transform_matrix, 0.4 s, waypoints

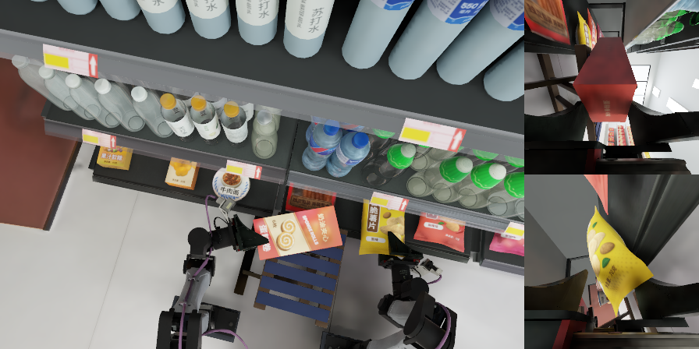R 379 -287 43, 96 12 -26, -26 -3 -97, 87. L 275 120 203, 46 -88 -3, 1 -3 100, 69. Camera 218 113 1262, 23 5 -97, 22 -97 0
right matrix: 0.119 -0.258 0.959 0.379 -0.993 -0.029 0.116 -0.287 -0.002 -0.966 -0.260 0.043; gripper: 0.087
left matrix: 0.885 0.014 0.465 0.275 0.465 -0.029 -0.885 0.120 0.002 0.999 -0.032 0.203; gripper: 0.069

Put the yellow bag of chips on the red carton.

right matrix: 0.133 -0.269 0.954 0.378 -0.991 -0.033 0.129 -0.288 -0.003 -0.963 -0.271 0.043; gripper: 0.078
left matrix: 0.889 0.015 0.458 0.275 0.458 -0.028 -0.888 0.119 -0.001 0.999 -0.032 0.202; gripper: 0.048
